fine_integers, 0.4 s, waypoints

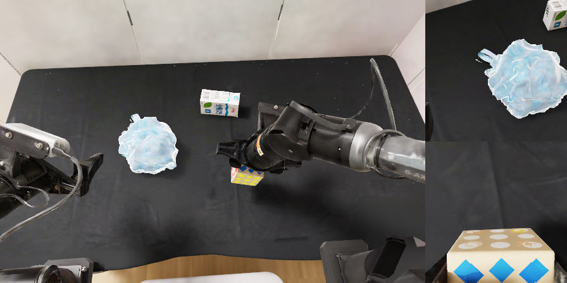R 222 -87 134, 21 15 -97, -15 -97 -18, 56. L 208 241 245, 73 -29 -62, -37 -93 1, 99. Camera -6 3 684, 45 -2 -89, -5 -100 0
22173,-8685,13420,-29486,2585,-3012,5570,20833,24106,24489,26334,-4945,12809,9920

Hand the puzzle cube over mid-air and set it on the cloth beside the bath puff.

31376,-3233,18528,-25307,283,-1964,1528,30875,17019,25132,22749,-10427,11452,9920
